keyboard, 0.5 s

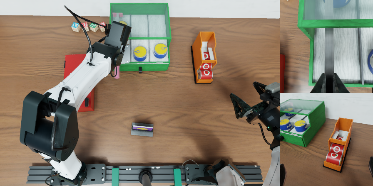R 357 549 195, -42 28 87, 90 -1 43, 94. L -76 649 393, -4 82 57, 100 2 3, 10. Camera 785, 2 95 32, 100 -3 0

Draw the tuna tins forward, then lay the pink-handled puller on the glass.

R> x1 L> d4 f10 s7 k1 x10
